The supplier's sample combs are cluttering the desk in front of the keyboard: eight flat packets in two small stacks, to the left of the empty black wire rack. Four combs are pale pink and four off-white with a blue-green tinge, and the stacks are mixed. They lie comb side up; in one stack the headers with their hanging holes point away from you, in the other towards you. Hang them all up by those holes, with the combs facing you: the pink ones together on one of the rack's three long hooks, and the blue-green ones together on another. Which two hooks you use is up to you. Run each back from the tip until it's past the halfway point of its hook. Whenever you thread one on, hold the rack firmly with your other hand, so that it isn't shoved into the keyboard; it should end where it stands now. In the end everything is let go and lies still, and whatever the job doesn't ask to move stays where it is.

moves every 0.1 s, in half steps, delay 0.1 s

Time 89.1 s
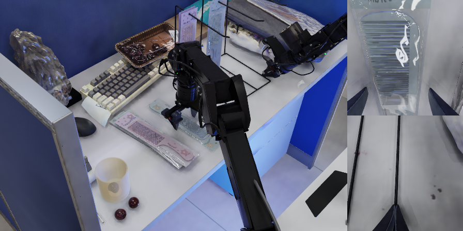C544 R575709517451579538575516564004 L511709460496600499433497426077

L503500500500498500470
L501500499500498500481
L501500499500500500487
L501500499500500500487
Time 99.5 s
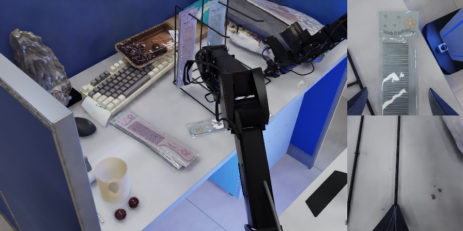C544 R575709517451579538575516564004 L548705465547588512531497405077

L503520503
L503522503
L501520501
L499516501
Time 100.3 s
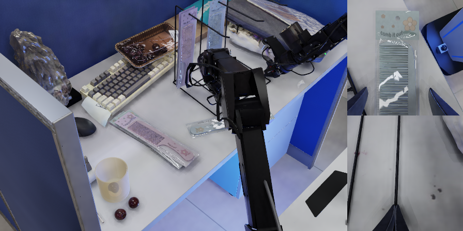C544 R575709517451579538575516564004 L549707465546588512531496405077

L499508501
L500504500
hold
hold
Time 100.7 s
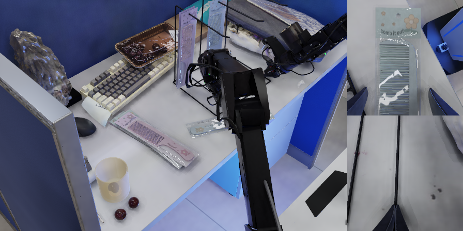C544 R575709517451579538575516564004 L549708465545588512531497405077

L499504499
L499506499
L499506499
L499506499
L499506499
L500506497
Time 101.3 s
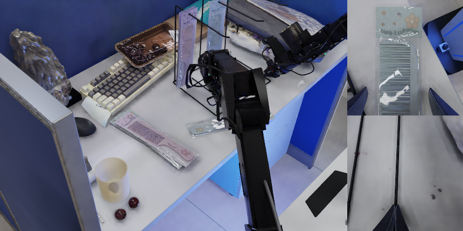C544 R575709517451579538575516564004 L549709465545588512531497405077

L500506497
L499504499
L500500500
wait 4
L501502499496500499500
hold
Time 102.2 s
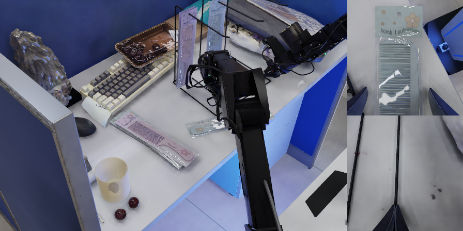C544 R575709517451579538575516564004 L549709465545588512531496405077

hold
hold
hold
L500502497499500499470
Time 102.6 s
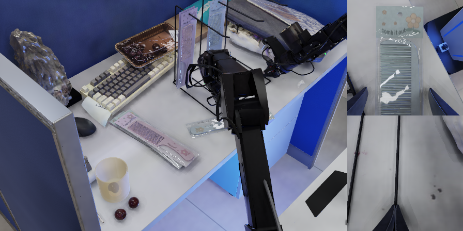C544 R575709517451579538575516564004 L549709466545588511531496405077

L500502497499500499470
L500502497499500499481
L499502499499500499487
L499500499499500499487
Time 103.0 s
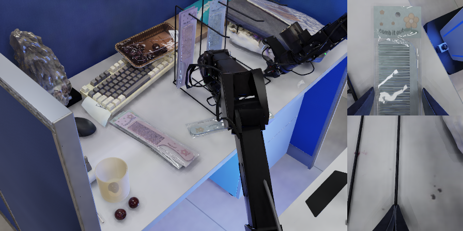C544 R575709517451579538575516564004 L549709465546588511531496405061

L499500499499500499487
hold
hold
hold
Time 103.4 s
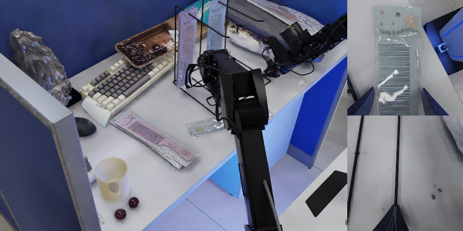C544 R575709517451579538575516564004 L549709465546588511532495405061

hold
L503490494
L503478489
L505466486506494500490
L505456489514486500490
L506448503527476498490
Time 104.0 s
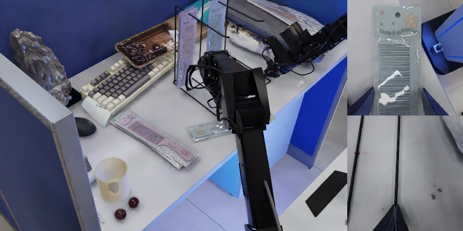C544 R575709517451579538575516564004 L550707460547588511535493406061

L506448511534470497490
L507448515538468495490
L509446517538466495490
L510444518539466494490
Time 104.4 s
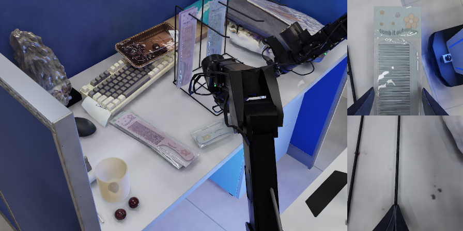C544 R575709517451579538575516564004 L551701458544584533552507415061

L509444517538466495490
L505444518540464496490
L505442518540464496490
L505440518540464496490
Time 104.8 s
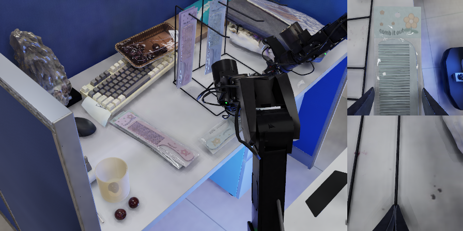C544 R575709517451579538575516564004 L553695456537574556569519430061

L502438518540464496490
L502438518538464495490
L503436517539462494490
L503436517541462495490
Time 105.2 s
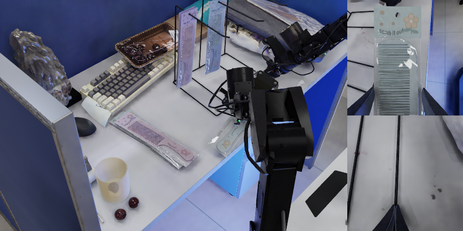C544 R575709517451579538575516564004 L554689456525563574582528450061

L503434517541462495490
L500432517541462495490
L500432514542462494490
L500432511542462494490
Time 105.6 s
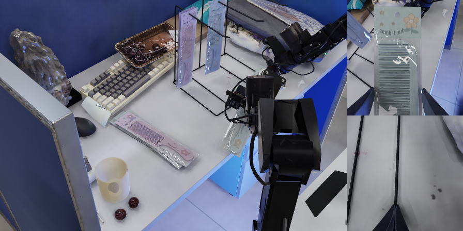C544 R575709517451579538575516564004 L556683455508548588590533473060

L500430511541462492490
L499428510541462492490
L500430508541462492490
L499434507541462492490
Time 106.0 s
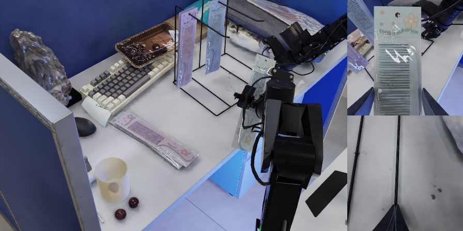C544 R575709517451579538575516564004 L558676456490531595594534499060

L499438504541462492490
L497438503542462491490
L497438500542462491490
L496440499541462489490
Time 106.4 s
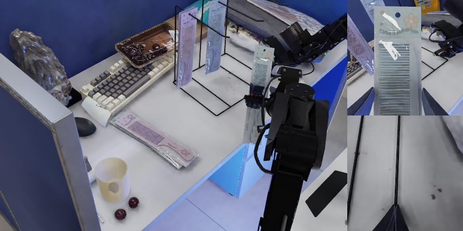C544 R575709517451579538575516564004 L559671456471513595592531524060

L497438500541462489490
L497440497541462489490
L497442494541462489490
L498446493534468491490
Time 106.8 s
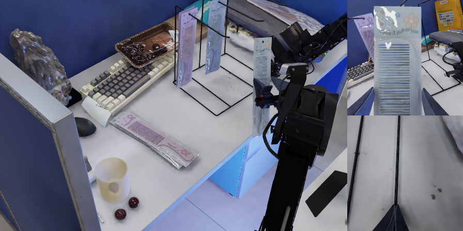C544 R575709517451579538575516564004 L560665456451497587585520548060

L498450493530474492490
L494462497521482493490
L490474502514488494490
L487480507510492496490
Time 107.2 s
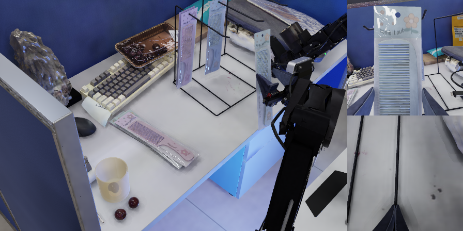C544 R575709517451579538575516564004 L560661457442489580579513559060

L490484504508494497490
L494484500507496496490
L496482496508498494490
L497484494507498496490
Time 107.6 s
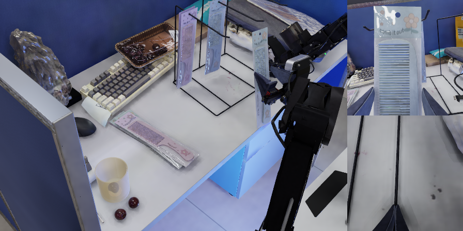C544 R575709517451579538575516564004 L560661458440489579578514561060

L497482494507498496490
L497482494507498496490
L499484496507500496490
L500490497506500497490
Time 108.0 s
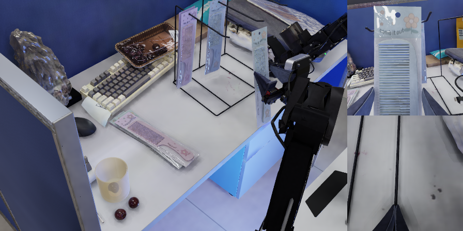C544 R575709517451579538575516564004 L559660457440488579578512561060

L500494500
hold
hold
hold
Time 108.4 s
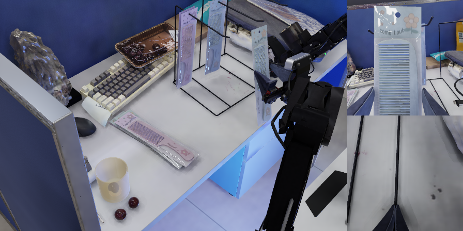C544 R575709517451579538575516564004 L559659457440488579578510562060

hold
L519500518504502499490
L537498536506504497490
L548502546506506497490
L542506546506504497490
L523508531
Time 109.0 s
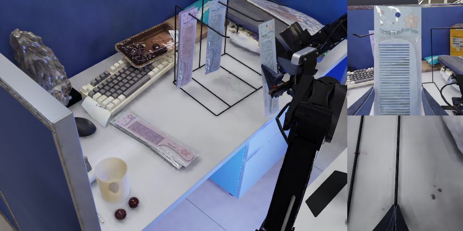C544 R575709517451579538575516564004 L566658465441485579580504560060

L512510525503500500490
L506508528503498500490
L499512530501496499490
L492510526
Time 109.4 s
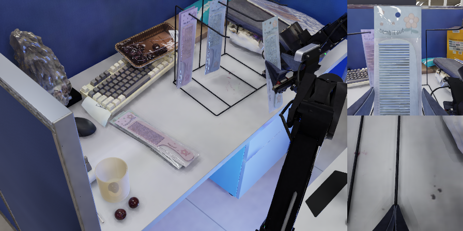C544 R575709517451579538575516564004 L568659470440484578579502561060

L490510516
L492512514499496501490
L495512514
L495510511
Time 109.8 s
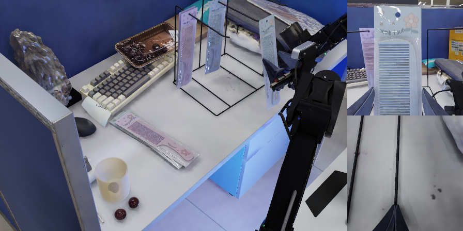C544 R575709517451579538575516564004 L567660473439484577578501562060

L490508510500498500490
L492508511500498500490
L493508513500496500490
L495506514
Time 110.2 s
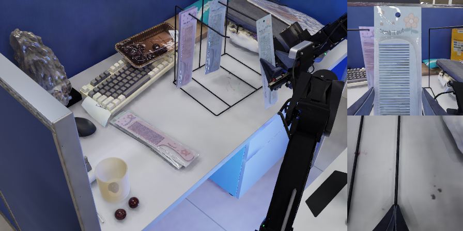C544 R575709517451579538575516564004 L566661474437483576577500564060

L495506509
L496506504
L497506503
L497506503
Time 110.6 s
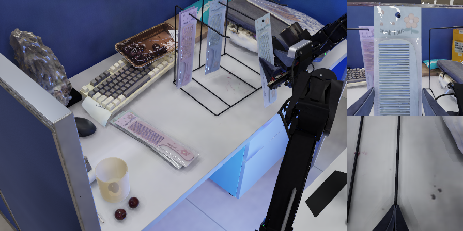C544 R575709517451579538575516564004 L565661475437483575577500564060

L497504503
L497504503
L499504501
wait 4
L500502503
L501502504501500501490
L499500507
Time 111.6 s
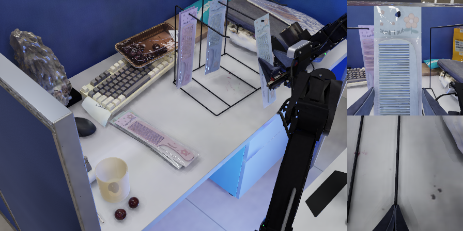C544 R575709517451579538575516564004 L565662476436483575576501565060

L497496509504498499490
L497494506
hold
hold
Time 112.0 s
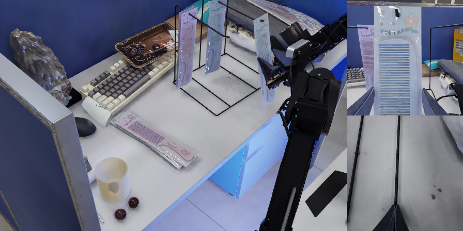C544 R575709517451579538575516564004 L565662477436483575576500565060

hold
L485508516506500506490
L469520532512500511490
L464516540512504514490
L460504542507504513490
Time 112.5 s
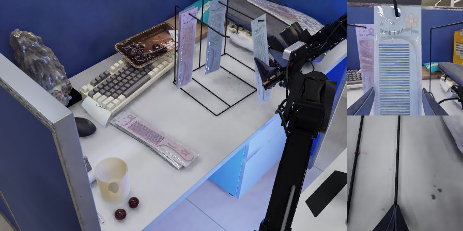C544 R575709517451579538575516564004 L560665482437476574576500565060

L457496547510502513490
L454498553512502514490
L464500543510504513490
L463496545512502511490
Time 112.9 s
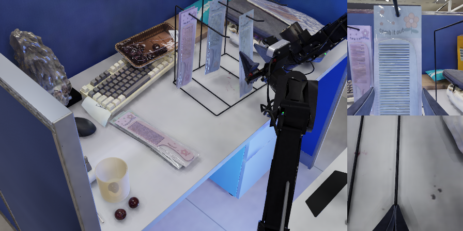C544 R575709517451579538575516564004 L551666491440467573576502564060

L460494550514502511490
L467498543510502510490
L470498540504502507490
L472496537
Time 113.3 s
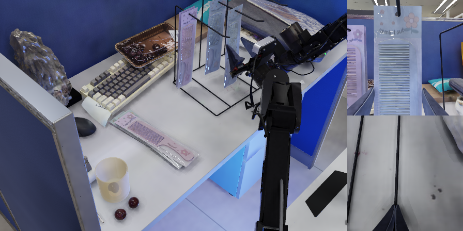C544 R575709517451579538575516564004 L544665499441459570576501564060

L474496536
L483498523
L489498520
L490498519
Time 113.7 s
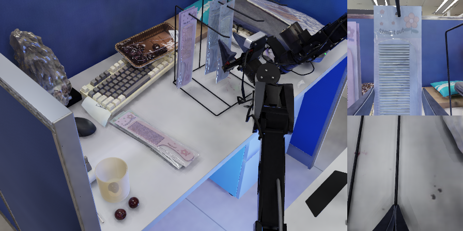C544 R575709517451579538575516564004 L540665504441459570576501565060

L488498519
L489498517
L492498514
L493498516
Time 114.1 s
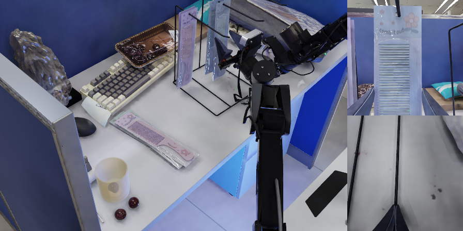C544 R575709517451579538575516564004 L537665507441459570576502565060

L493498516
L492498514
L497498509
L501498504
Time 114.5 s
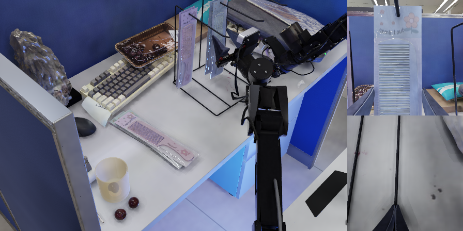C544 R575709517451579538575516564004 L535665509441459570576502565060

L504498501
L503498503
L503498503
hold
hold
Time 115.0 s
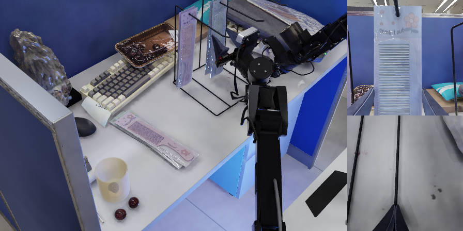C544 R575709517451579538575516564004 L536665509442459570577502564060

hold
hold
L501498499500500500528
L503498497500500500528
L511500488500500500521
